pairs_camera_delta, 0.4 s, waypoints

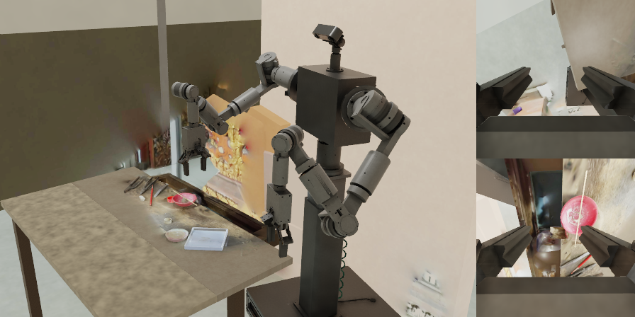R -182 59 1992, 0 94 35, -78 22 -59, 73. L 119 278 1449, -1 93 37, -34 -35 87, 74. Camera 861, 0 -94 -34

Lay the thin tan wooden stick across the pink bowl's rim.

R: position x=+3 y=-2 z=+3 rotation rx=+0.1 ry=+0.1 rz=-0.1 grip=+2 | L: position x=-1 y=-1 z=-2 rotation rx=-0.1 ry=-0.1 rz=+0.0
